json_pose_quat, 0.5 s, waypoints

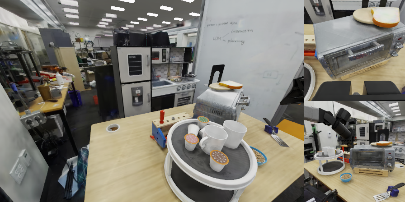R 404 -152 300, 81 -5 -58, -6 -100 0, 0. Camera 331 575 519, 76 -47 -44, -52 -85 1
{"arm": {"position": [0.404, -0.152, 0.300], "rotation": [0.017, 0.889, -0.027, 0.457], "gripper": 0.000}}

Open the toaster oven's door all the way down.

{"arm": {"position": [0.430, -0.198, 0.283], "rotation": [-0.002, 0.884, -0.007, 0.467]}}
